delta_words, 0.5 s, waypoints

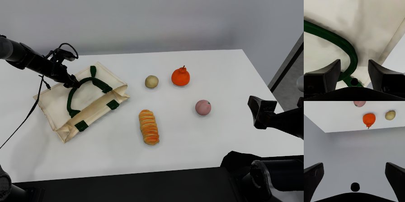R 257 288 242, -4 44 90, -100 -6 -1, 99. L -327 534 565, 32 87 38, -76 0 65, 51. Camera 623, 0 76 65, 100 0 0

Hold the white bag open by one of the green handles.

L right 9 down 25 away 3 cw 1 close 41
